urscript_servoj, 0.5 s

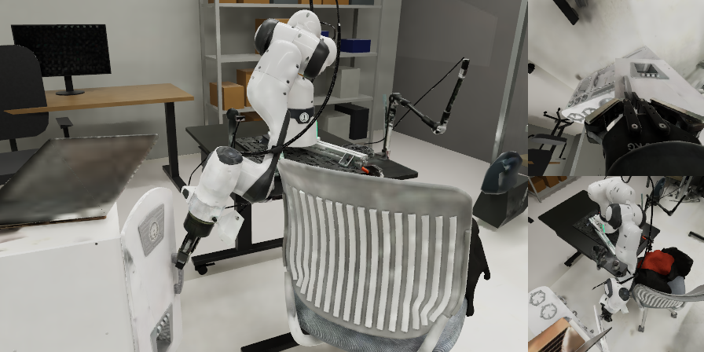R joints -22 70 -26 -89 0 159 87, 524 431 12, 37 -19 -91, 47 88 0, 13. Camera 662 1463 639, -32 -88 -35, -94 34 0
servoj([-0.3803, 1.2256, -0.4555, -1.5542, -0.0010, 2.7703, 1.5259])
rq_move(216)

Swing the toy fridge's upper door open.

servoj([-0.3878, 1.2210, -0.4471, -1.5541, -0.0009, 2.7683, 1.5189])
rq_move(254)
